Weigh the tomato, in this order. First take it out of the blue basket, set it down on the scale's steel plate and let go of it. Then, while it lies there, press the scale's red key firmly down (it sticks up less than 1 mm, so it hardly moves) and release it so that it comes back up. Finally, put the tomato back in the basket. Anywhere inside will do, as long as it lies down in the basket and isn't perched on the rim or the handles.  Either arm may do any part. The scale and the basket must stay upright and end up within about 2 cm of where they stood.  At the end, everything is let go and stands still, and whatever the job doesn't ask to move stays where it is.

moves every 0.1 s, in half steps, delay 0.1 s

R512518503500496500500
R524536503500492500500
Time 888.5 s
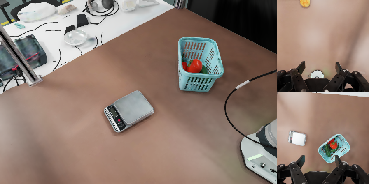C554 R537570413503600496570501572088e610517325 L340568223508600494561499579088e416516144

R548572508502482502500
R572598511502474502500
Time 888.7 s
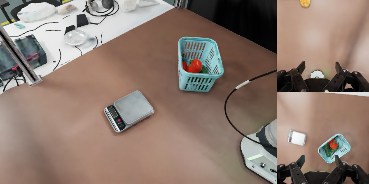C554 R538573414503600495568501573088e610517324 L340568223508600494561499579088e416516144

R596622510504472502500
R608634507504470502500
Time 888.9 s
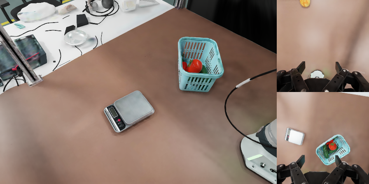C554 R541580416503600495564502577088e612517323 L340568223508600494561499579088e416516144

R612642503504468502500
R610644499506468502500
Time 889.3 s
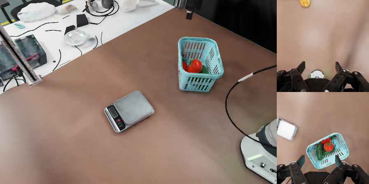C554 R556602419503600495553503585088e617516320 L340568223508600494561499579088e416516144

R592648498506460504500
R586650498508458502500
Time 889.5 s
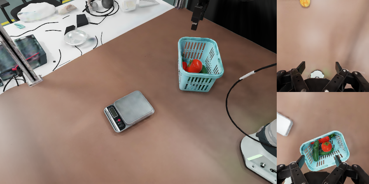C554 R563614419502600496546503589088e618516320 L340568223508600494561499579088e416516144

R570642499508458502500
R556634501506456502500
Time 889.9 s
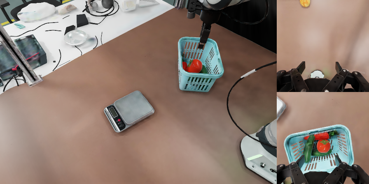C554 R573636419501600498527502596088e618516323 L340568223508600494561499579088e416516144

R510548506504478502500
R504520506504486502500
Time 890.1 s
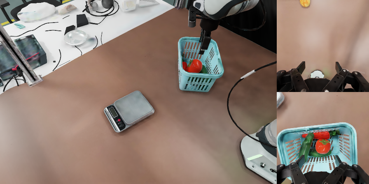C554 R574642419501600498521501598088e617516325 L340568223508600494561499579088e416516144

R502504508504492502500
R502496506502496504500
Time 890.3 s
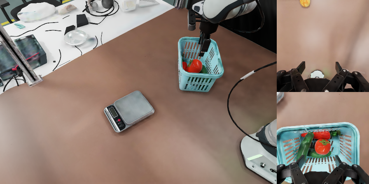C554 R574645419502600499517501598088e616517326 L340568223508600494561499579088e416516144

R502496504
R502496504
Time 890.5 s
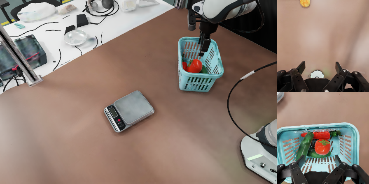C554 R574645419502600499517501599088e616517326 L340568223508600494561499579088e416516144

R502496504
R502496502
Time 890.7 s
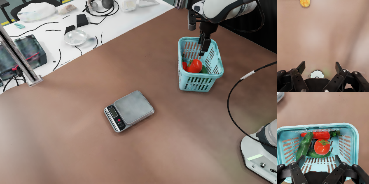C554 R575645419501600499516500599088e616517326 L340568223508600494561499579088e416516144

hold
hold
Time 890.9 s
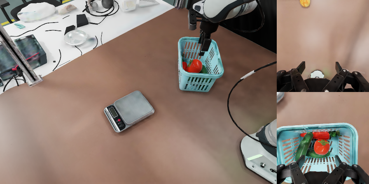C554 R575645420500600500516500599088e616517326 L340568223508600494561499579088e416516144

R498498496
R498498496
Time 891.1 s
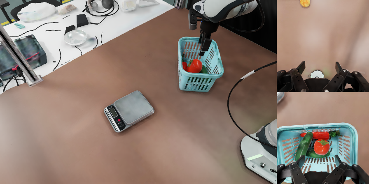C554 R575645420500600499516501599088e616517326 L340568223508600494561499579088e416516144

R500498496
R500498496
hold
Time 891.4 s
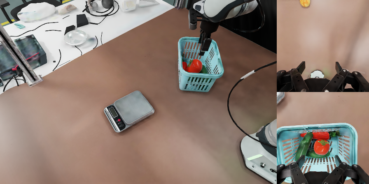C554 R575645420500600500516500599088e616517326 L340568223508600494561499579088e416516144

hold
hold
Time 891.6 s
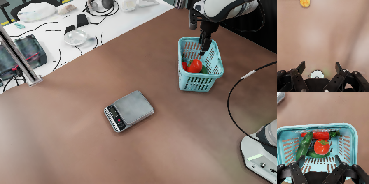C554 R575644420500600500516500599088e616517326 L340568223508600494561499579088e416516144

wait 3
R500524504
R500548508
R502582510
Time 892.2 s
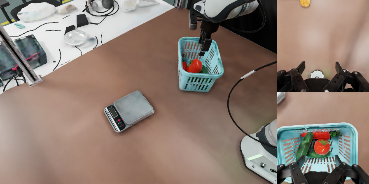C554 R575645419499600500516500599088e616517326 L340568223508600494561499579088e416516144

R501612512
R501630512
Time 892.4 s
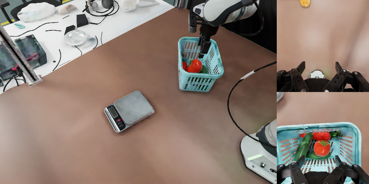C554 R575650419499600500516500599088e615517328 L340568223508600494561499579088e416516144

R501638512
R501630512
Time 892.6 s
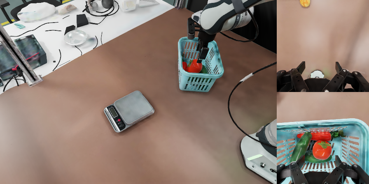C554 R575658419499600500516500599088e611519333 L340568223508600494561499579088e416516144

R497618512
R496596510
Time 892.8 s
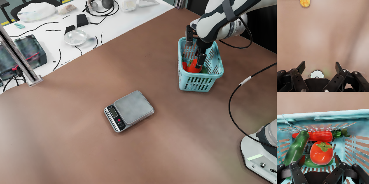C554 R576667419499600500516500599088e607522338 L340568223508600494561499579088e416516144

R496576510
R494548510
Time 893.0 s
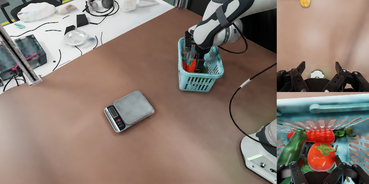C554 R576674419500600500516500599088e604524342 L340568223508600494561499579088e416516144

R494530510
R491518512
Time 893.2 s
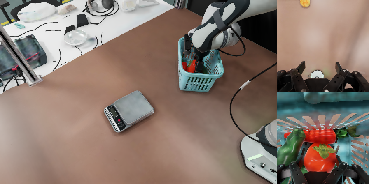C554 R576677419500600500516500599088e603526344 L340568223508600494561499579088e416516144

R491512514
R491510514
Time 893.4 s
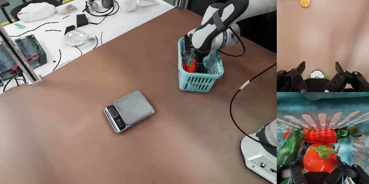C554 R576678418500600500516500599088e603526345 L340568223508600494561499579088e416516144

R491510514
R491510512
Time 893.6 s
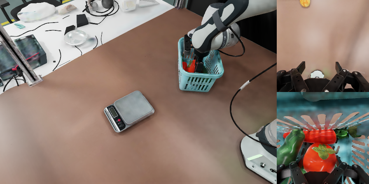C554 R576678419500600500516500599088e602526345 L340568223508600494561499579088e416516144

R496510508
R498508504
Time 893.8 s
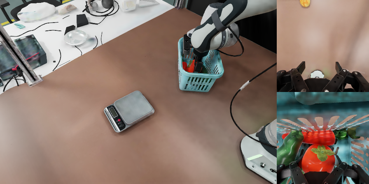C554 R575678420500600500516500599088e602527346 L340568223508600494561499579088e416516144

R500504502
hold
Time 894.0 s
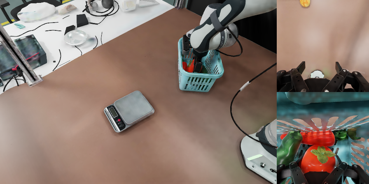C554 R575679420500600500516500599088e602527347 L340568223508600494561499579088e416516144

hold
R500496498
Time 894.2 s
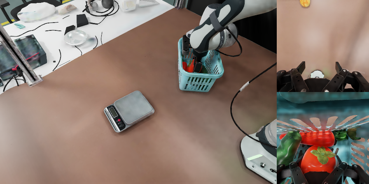C554 R575679421500600500516500599088e601527347 L340568223508600494561499579088e416516144

R500496498
R500496498
R500496496
R500496496
R500496496
R500496496
R500496496
R500496496
R500496496
R500496496
R500498496
R500500496
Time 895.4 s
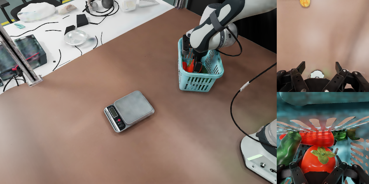C554 R575679421500600500516500599088e601527347 L340568223508600494561499579088e416516144

R502500494
R502500494
R502500496500500498460
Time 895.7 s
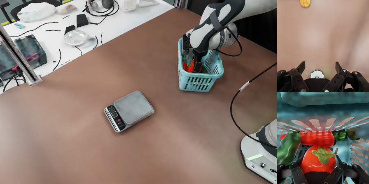C554 R575679421500600500516500599088e601527347 L340568223508600494561499579088e416516144

R502500496500500498460
R500500498500500498460
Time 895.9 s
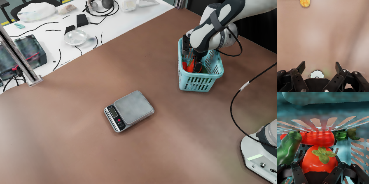C554 R575679420500600500516500599083e602527347 L340568223508600494561499579088e416516144

R500502498500500498460
R500502500500500498460
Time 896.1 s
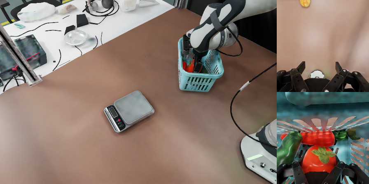C554 R575679420500600499516501599081e602527347 L340568223508600494561499579088e416516144

R500502500500500498460
hold
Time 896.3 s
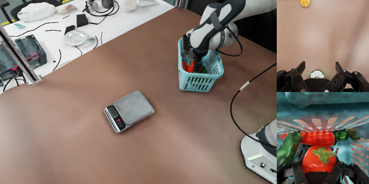C554 R575679420500600499516501599081e602527347 L340568223508600494561499579088e416516144

hold
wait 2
R502480500
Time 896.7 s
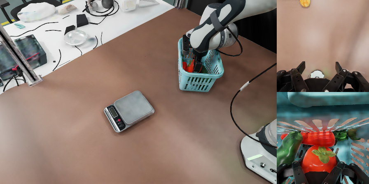C554 R575679420500600500515500599081e602527346 L340568223508600494561499579088e416516144

R502456500
R502412502
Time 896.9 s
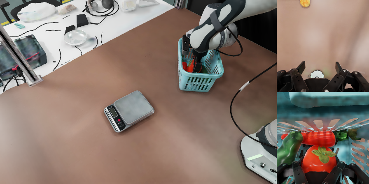C554 R575678420501600499515501599081e602527346 L340568223508600494561499579088e416516144

R502372506
R502334506504498500490
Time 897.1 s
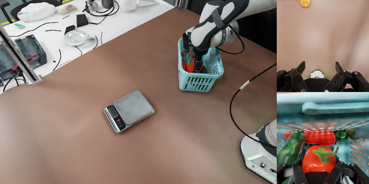C554 R575676419502600498515501599081e602526344 L340568223508600494561499579088e416516144

R502312506504496500490
R496304502502494498490
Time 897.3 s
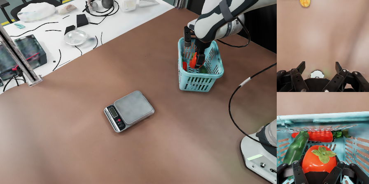C554 R575666420502600498515501599081e607522339 L340568223508600494561499579088e416516144

R492304498502494496490
R461330476502492494490
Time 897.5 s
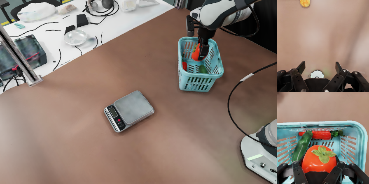C554 R575652419503600499513501599081e613518330 L340568223508600494561499579088e416516144

R430356457502492492490
R391408431502490492490
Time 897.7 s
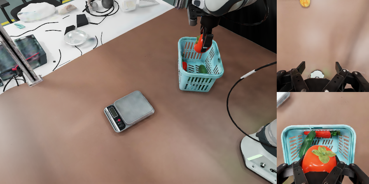C554 R573635417505600499511501599081e618516322 L340568223508600494561499579088e416516144

R368450418502490490490
R356484411502490490490
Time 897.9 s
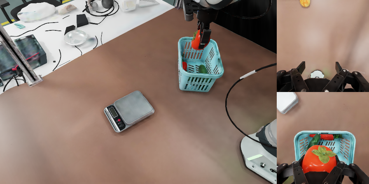C554 R568629413506600499509501600081e620515318 L340568223508600494561499579088e416516144

R356502411502492490490
R356508415502492492490
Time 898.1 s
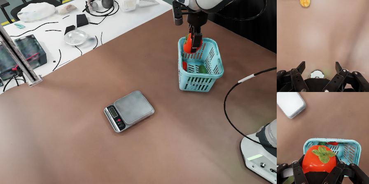C554 R554627402509600500506500600081e619515316 L340568223508600494561499579088e416516144

R354512419500492492490
R351512421500492492490
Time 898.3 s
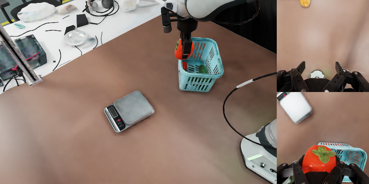C554 R544627393511599500503499600081e617515315 L340568223508600494561499579088e416516144

R347514421498494492490
R343518421498494492490
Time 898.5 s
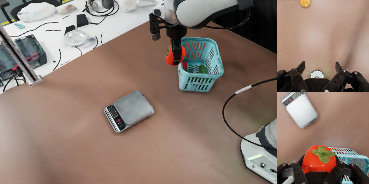C554 R534628386513599501501499600081e613516316 L340568223508600494561499579088e416516144

R341524421498494494490
R339536421498492494490
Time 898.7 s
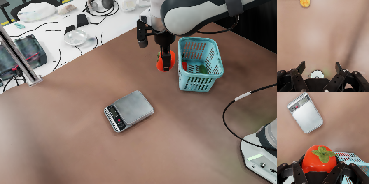C554 R524629378515599501499499600081e609516318 L340568223508600494561499579088e416516144

R341548421498492492490
R359582434498490490490
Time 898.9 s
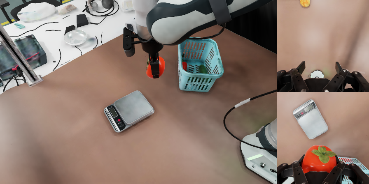C554 R514631370516599502497498600081e603518320 L340568223508600494561499579088e416516144

R374614446497490488490
R411640474497490488490
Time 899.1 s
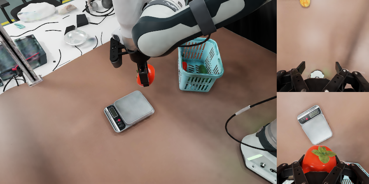C554 R505636364519598503494498600081e595521322 L340568223508600494561499579088e416516144

R438654495496492492490
R456642510496496496490
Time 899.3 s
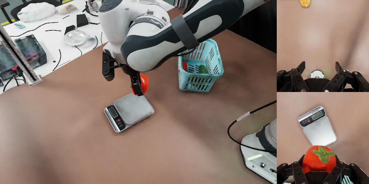C554 R501646360523597504491498600081e587525325 L340568223508600494561499579088e416516144

R463622514
R467592513
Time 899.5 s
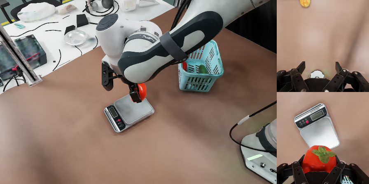C554 R500654360526597503490499599081e582528328 L340568223508600494561499579088e416516144

R467570513
R469552513500500506490
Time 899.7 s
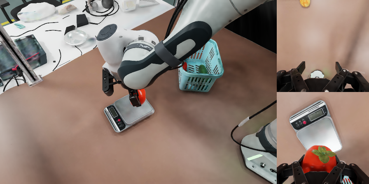C554 R500664360527596503490500599081e578531330 L340568223508600494561499579088e416516144

R469542511500500506490
R471528511500500506490
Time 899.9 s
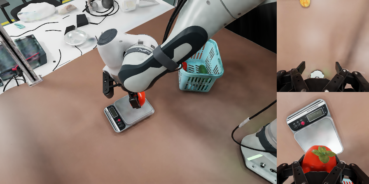C554 R499666360527596503490500599081e576533331 L340568223508600494561499579088e416516144

R471520511500500506490
R471514511500500506490
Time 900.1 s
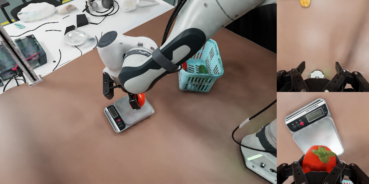C554 R499668360527596503490500599081e575534332 L340568223508600494561499579088e416516144

R474510509500500506490
R474510509498500506490
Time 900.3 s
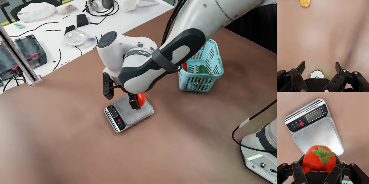C554 R499669360527596503489500599081e575534332 L340568223508600494561499579088e416516144

R474512509498500506490
R478512507
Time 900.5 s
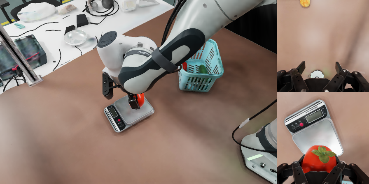C554 R498669361526597503489500599081e575534332 L340568223508600494561499579088e416516144

R486510505
R492506504
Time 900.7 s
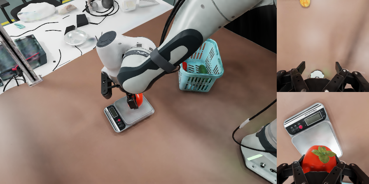C554 R497669361525597503490499599081e574535332 L340568223508600494561499579088e416516144

hold
hold
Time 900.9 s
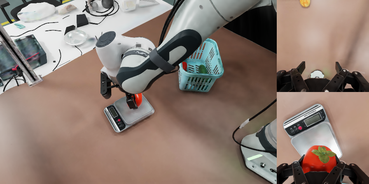C554 R496670362525597503490499599081e574535333 L340568223508600494561499579088e416516144

hold
hold
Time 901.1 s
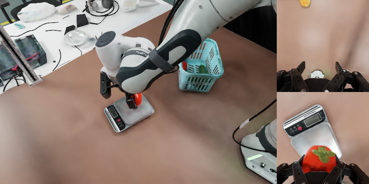C554 R496670362524597503490499599081e574535333 L340568223508600494561499579088e416516144

R502502498498500500514
R502502498498500500507
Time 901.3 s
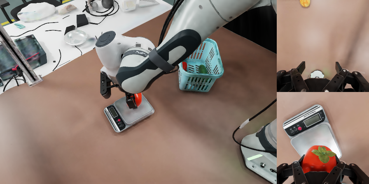C554 R496670362524597503490499599081e574535333 L340568223508600494561499579088e416516144

R502502498498500500507
hold
